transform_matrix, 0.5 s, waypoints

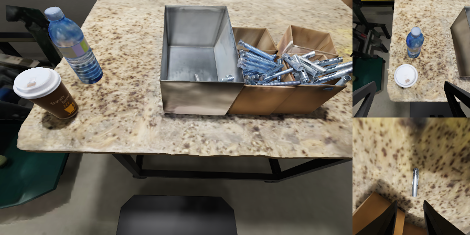R 597 -491 83, 5 2 -100, -88 -47 -6, 38. L 421 302 273, 65 0 -76, 1 -100 0, 99. Base. Camera 219 24 358, 52 -1 -85, 2 -100 2
right matrix: 0.467 -0.882 0.053 0.597 -0.884 -0.467 0.024 -0.491 0.003 -0.058 -0.998 0.083; gripper: 0.038
left matrix: 0.757 0.006 0.653 0.421 0.004 -1.000 0.005 0.302 0.653 -0.001 -0.757 0.273; gripper: 0.099
base: 0.000 0.000 0.000

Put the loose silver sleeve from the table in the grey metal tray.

right matrix: 0.449 -0.893 -0.001 0.595 -0.893 -0.449 0.000 -0.492 0.000 0.001 -1.000 0.064; gripper: 0.040
left matrix: 0.758 0.006 0.653 0.421 0.004 -1.000 0.004 0.302 0.653 0.000 -0.758 0.272
